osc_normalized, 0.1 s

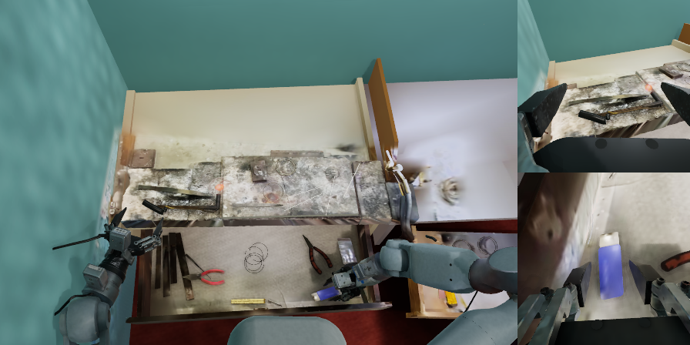R 294 -175 -189, -16 54 -83, 95 31 2, 46. L 423 339 164, 94 -24 -26, -25 -97 -1, 101. Camera 29 27 1190, 45 2 -89, 1 -100 -1

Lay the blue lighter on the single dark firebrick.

[-0.006, 0.006, -0.009, 0.000, 0.000, 0.000, 0.09, 0.000, 0.000, 0.000, 0.000, 0.000, 0.000, -1.00]
